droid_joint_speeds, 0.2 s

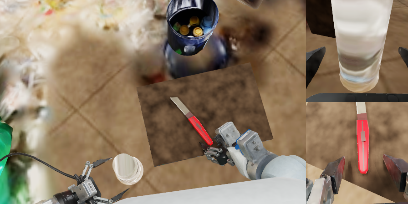R joints -100 46 9 122 30 -33 8, 238 -145 174, 46 33 -83, 50 -86 -6, 57. L joints 93 -61 -19 -74 -5 -38 47, 182 111 97, 37 -86 -34, -92 -39 0, 97. Camera 111 26 1202, 23 -3 -97, -13 -99 0

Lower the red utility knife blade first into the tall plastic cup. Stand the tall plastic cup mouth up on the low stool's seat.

[0.22, -0.03, -0.22, -0.14, 0.11, 0.05, 0.09, 0.56, -0.13, -0.14, 0.07, 0.07, 0.16, 0.07, -0.07, 0.05]
